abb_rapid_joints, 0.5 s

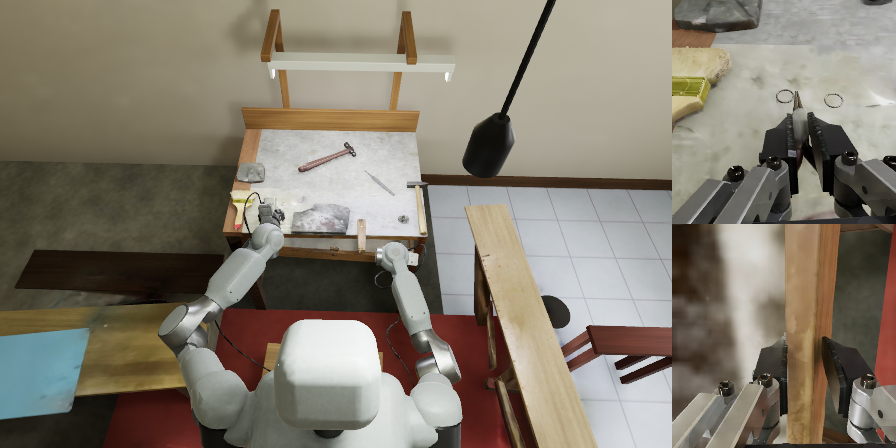R joints -29 76 8 73 108 20 69, 673 -197 -118, 50 -2 -87, -87 3 -50, 24. L joints 10 -57 24 -77 -80 28 -46, 773 250 42, 80 12 -58, 15 -99 0, 10. Camera -132 -18 1259, 57 2 -82, 3 -100 0
T_ROB_R: MoveAbsJ [-29.2,76.0,7.5,72.5,108.5,19.9,68.5], vmax, fine, tool0;
T_ROB_R: g_MoveTo 24.2;
T_ROB_L: MoveAbsJ [10.0,-56.8,23.6,-76.7,-79.9,28.1,-45.8], vmax, fine, tool0;
T_ROB_L: g_MoveTo 9.9;

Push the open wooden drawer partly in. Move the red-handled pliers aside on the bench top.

T_ROB_R: MoveAbsJ [-31.1,75.3,7.4,75.5,108.3,20.7,69.2], vmax, fine, tool0;
T_ROB_R: g_MoveTo 0.0;
T_ROB_L: MoveAbsJ [8.2,-58.4,24.4,-73.7,-78.7,28.5,-43.1], vmax, fine, tool0;
T_ROB_L: g_MoveTo 0.0;
